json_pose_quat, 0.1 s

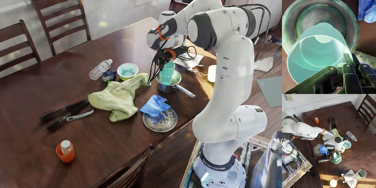R 411 -437 157, 1 0 -100, 50 86 1, 6. Camera 63 586 1060, 29 -63 -72, -90 -43 1
{"arm": {"position": [0.411, -0.437, 0.157], "rotation": [0.004, 0.260, 0.965, 0.002], "gripper": 0.006}}

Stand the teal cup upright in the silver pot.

{"arm": {"position": [0.408, -0.439, 0.154], "rotation": [-0.003, 0.259, 0.966, 0.003], "gripper": 0.000}}
